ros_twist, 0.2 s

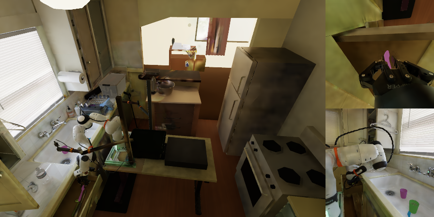R 214 492 -145, 17 29 -94, -99 5 -16, 28. Camera -690 1269 1427, 10 -81 -57, -99 -13 0

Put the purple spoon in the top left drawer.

twist: {linear: {x: 0.000, y: 0.000, z: 0.000}, angular: {x: 0.00, y: 0.00, z: 0.02}}
gripper: {position: 0.038}
